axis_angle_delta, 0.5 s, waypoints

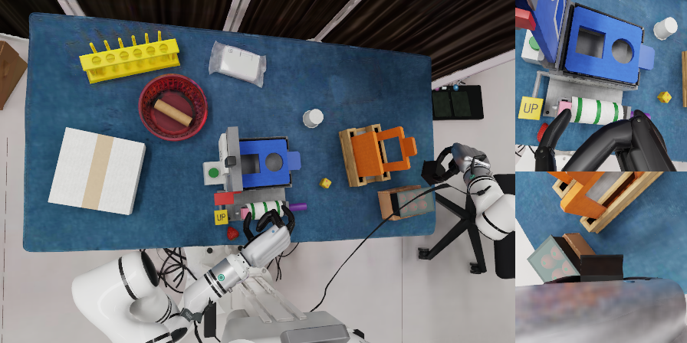R 415 -471 147, -20 23 -95, 83 -47 -29, 45, tips -13 93 125, -29 130 147, -26 72 85, -38 80 64, -56 81 57. L 303 34 168, 43 -21 -88, 22 -92 32, 71, tips 29 84 125, 48 147 139, 41 79 83, 54 82 67, 68 86 54. Camera 348 258 949, 6 -25 -97, 0 -97 25

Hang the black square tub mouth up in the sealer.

right position: -4.7 11.6 6.7; rotation: 0.93 0.25 -0.26 33.8; gripper: 2.3; index: 0.0 0.0 0.0
left position: 2.0 -3.3 3.7; rotation: -0.73 0.67 0.13 32.9; gripper: 7.8; thumb: 0.0 0.1 -0.1; index: 0.0 0.0 0.0; middle: 0.0 0.0 0.0; little: 0.0 0.0 0.0
